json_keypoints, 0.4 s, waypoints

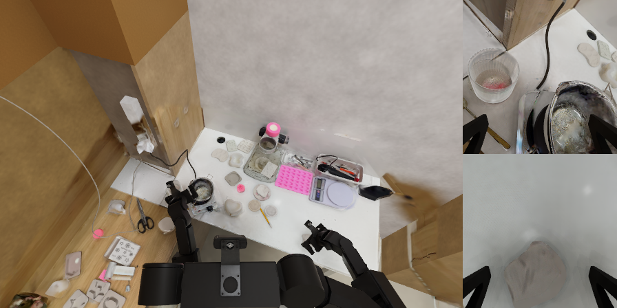R 249 -394 26, 32 29 -90, 68 -73 1, 97. L 451 221 148, 79 0 -61, 28 -88 37, 99. Camera -99 7 1268, 57 -2 -82, -2 -100 1
{"right": {"points": [210.6, -428.0, 134.2, 209.0, -351.0, 25.2, 288.3, -436.6, 26.0]}, "left": {"points": [356.5, 222.0, 221.9, 468.0, 168.8, 170.2, 434.4, 274.0, 126.2]}}

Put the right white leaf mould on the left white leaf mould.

{"right": {"points": [207.0, -428.5, 119.0, 204.0, -351.3, 9.9, 284.3, -438.2, 10.3]}, "left": {"points": [355.5, 221.0, 219.9, 467.0, 167.8, 168.3, 433.4, 273.0, 124.2]}}
